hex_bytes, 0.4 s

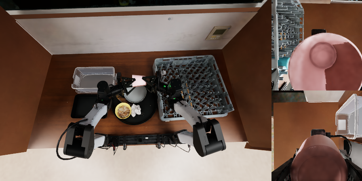R 43 640 307, -92 1 39, 1 100 -2, 63. L -20 649 293, 93 2 37, 1 -100 4, 94. Camera 895, -1 93 36, 100 1 0

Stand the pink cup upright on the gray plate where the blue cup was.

800800800800800800C358587F782A800800800009
